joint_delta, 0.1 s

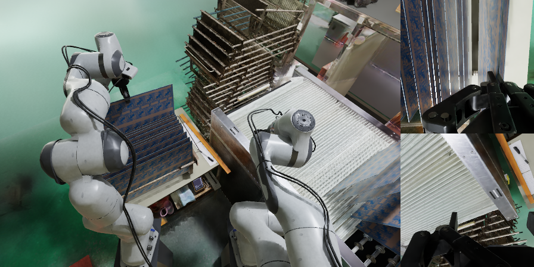R joints -5 -62 -8 -162 -4 126 -9, 342 -332 566, 45 0 -90, 1 100 1, 87. L joints -6 1 12 -101 1 99 67, 557 334 569, -4 2 -100, 89 46 -3, 3. Camera -195 -34 1362, 57 0 -82, 0 -100 0

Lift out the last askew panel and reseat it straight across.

R500500500500500500500501 L504494504463492532510497
